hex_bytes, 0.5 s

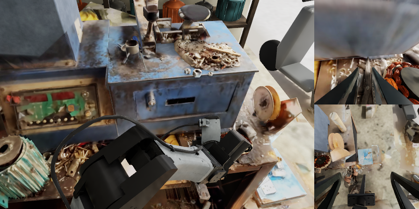R 568 327 412, -6 88 48, 99 0 12, 98. L 167 605 424, 8 54 84, 99 -13 -1, 27. Camera 634, 1 72 69, 100 -1 0

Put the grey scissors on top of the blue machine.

8008008008008008000007FC8018017FF812814BCA
